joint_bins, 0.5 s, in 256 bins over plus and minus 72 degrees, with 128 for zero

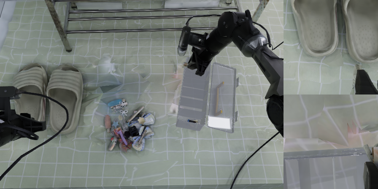R joints 14 127 -110 18 67 -66, 462 -117 80, 12 28 -95, 97 -25 5, 7. L joints 21 55 -39 -16 48 24, 237 336 168, 50 0 -86, 2 -100 1, 20. Camera 9 49 761, 45 0 -89, -1 -100 0

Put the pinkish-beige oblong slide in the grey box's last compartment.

124 129 128 130 129 120 7 128 128 128 128 128 128 49
